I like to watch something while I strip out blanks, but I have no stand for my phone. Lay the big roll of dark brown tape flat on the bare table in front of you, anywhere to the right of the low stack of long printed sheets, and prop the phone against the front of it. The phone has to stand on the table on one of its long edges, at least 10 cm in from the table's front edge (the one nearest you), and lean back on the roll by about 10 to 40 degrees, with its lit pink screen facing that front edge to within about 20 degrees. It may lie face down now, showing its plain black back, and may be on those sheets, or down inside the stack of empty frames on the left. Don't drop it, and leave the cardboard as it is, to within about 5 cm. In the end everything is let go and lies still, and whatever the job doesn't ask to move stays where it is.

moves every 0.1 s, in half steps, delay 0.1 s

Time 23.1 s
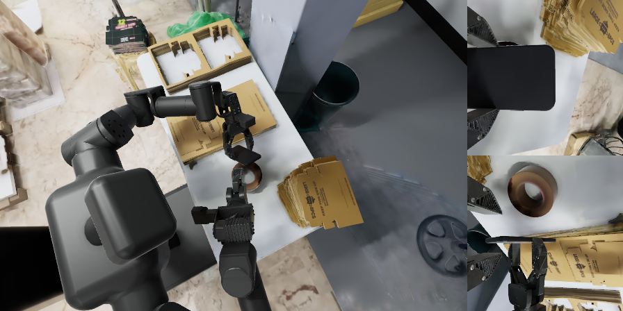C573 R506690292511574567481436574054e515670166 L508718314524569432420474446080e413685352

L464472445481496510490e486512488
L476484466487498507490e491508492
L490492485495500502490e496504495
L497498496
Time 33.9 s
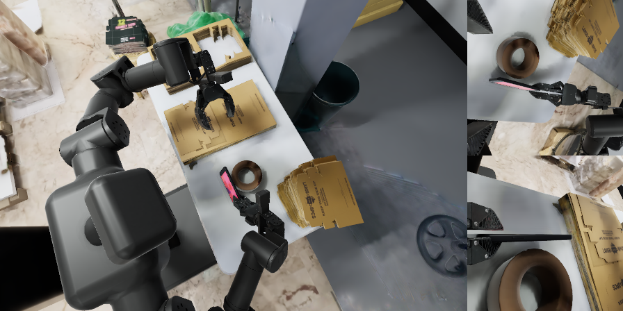C573 R503741278446565553584538539010e491695176 L490690334530566431428468439109e396668363

R506514501
R504514500
R506514501
R504514500
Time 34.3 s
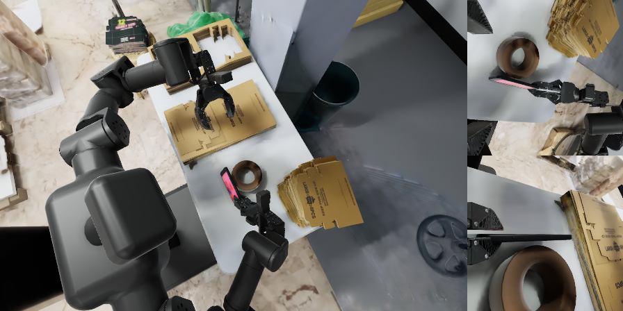C573 R504743279446565553584538539010e490695176 L490690334530566431428468439109e396668363

R502516501
R500512500
R497512498
R497514496
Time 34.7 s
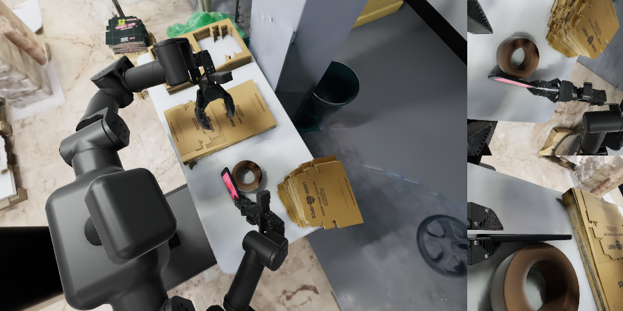C573 R504745279446566553584538539010e490696176 L490690334530566431428468439109e396668363

R496516495
R495516497
R500500500
R500500500
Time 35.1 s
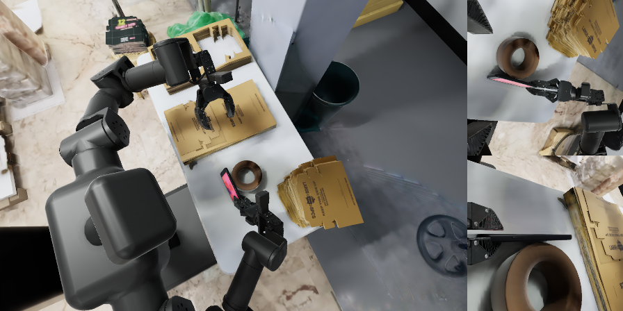C573 R504746279446565553584538539010e489696176 L490690334530566431428468439109e396668363

hold
hold
hold
R500502500501500498523
R500502500501500498522
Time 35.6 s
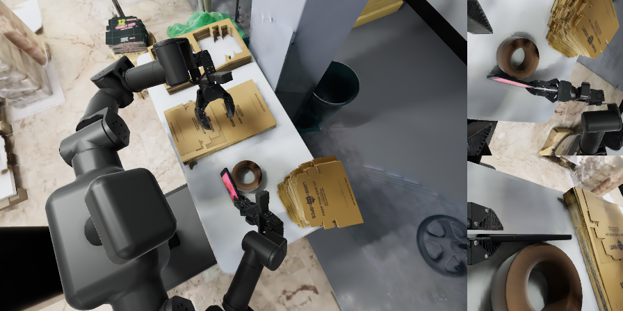C573 R503746279446565553584538539011e489696176 L490690334530566431428468439109e396668363

R501502498500500500519
R501502498500500500508
hold
hold
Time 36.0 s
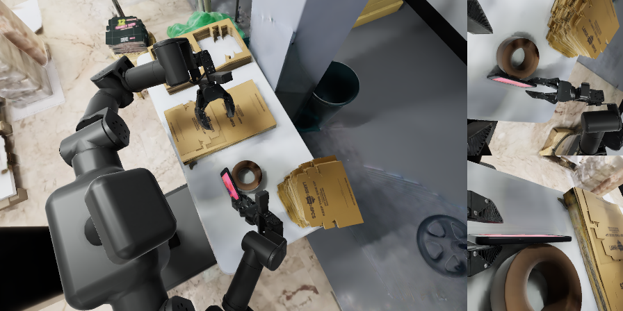C573 R503746279446565553584538539031e489696176 L490690334530566431428468439109e396668363

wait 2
R514486487
R525472475
R543450460
R552434453
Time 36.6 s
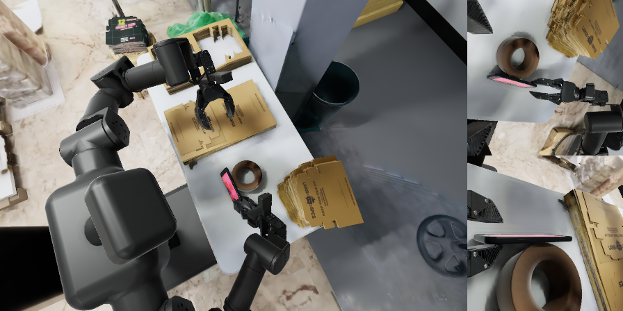C573 R506743275445565553584538539031e491694174 L490690334530566431428468439109e396668363

R556424454501500498514
R552420456501500498514
R549416459501500498526
R548414460499500497519e546448464
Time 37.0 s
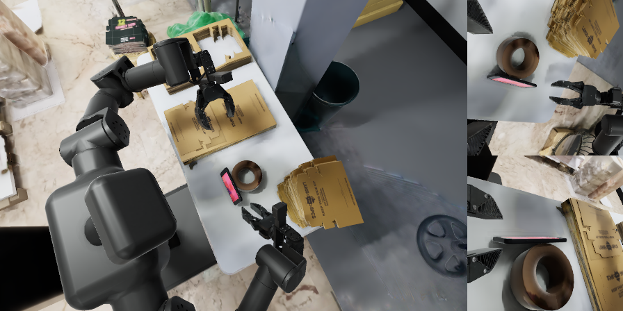C573 R517727265445565553583539540047e497688168 L490690334530566431428468439109e396668363

R531446478499500497513e534460473
R518480492500500496505
R498498499
hold
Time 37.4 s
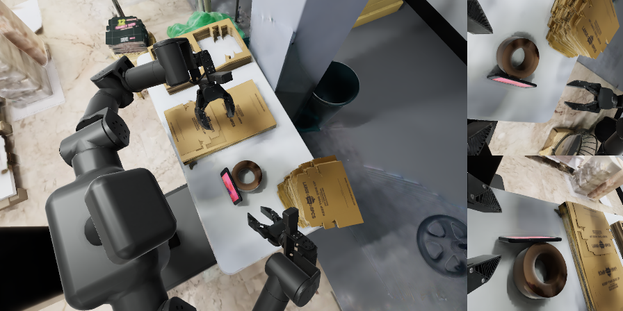C573 R521720262446565553584537540059e502683165 L490690334530566431428468439109e396668363

hold
hold
hold
hold
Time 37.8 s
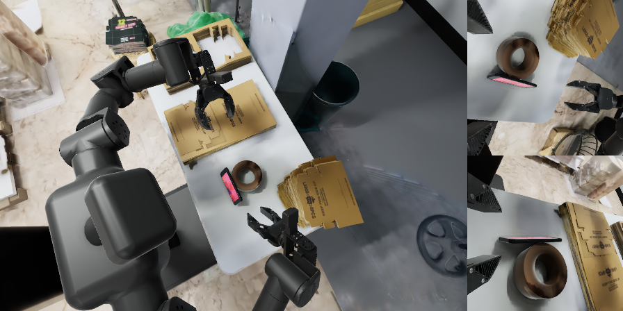C573 R521720262446565553584538540059e501683164 L490690334530566431428468439109e396668363

hold
hold
hold
hold
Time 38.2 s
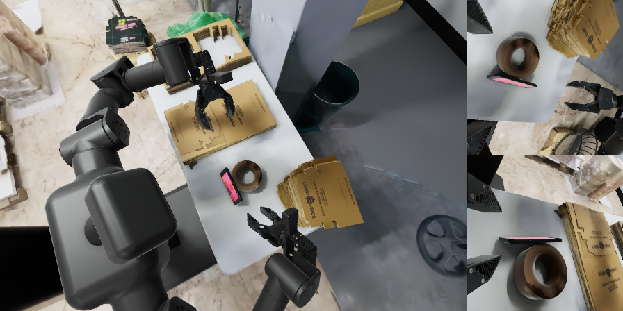C573 R520720262446565553584537540059e501683164 L490690334530566431428468439109e396668363

hold
hold
hold
hold
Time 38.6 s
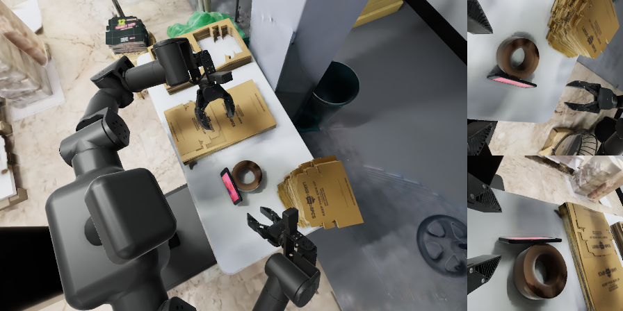C573 R520720262446565553584537540059e501683164 L490690334530566431428468439109e396668363

done
